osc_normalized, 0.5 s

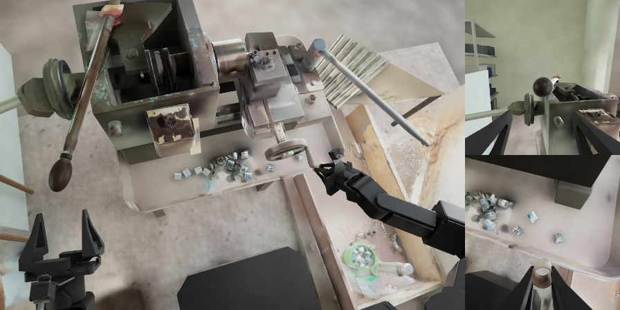R 416 -230 840, 62 24 -74, 33 -94 -3, 18. L 373 418 1208, 96 -14 26, -15 -99 0, 68. Camera 252 231 1797, 27 -20 -94, -26 -96 13

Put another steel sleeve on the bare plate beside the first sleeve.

[0.446, -0.106, 0.566, -0.091, 0.244, -0.119, 0.72, 0.000, 0.000, 0.000, 0.000, 0.000, 0.000, -0.37]
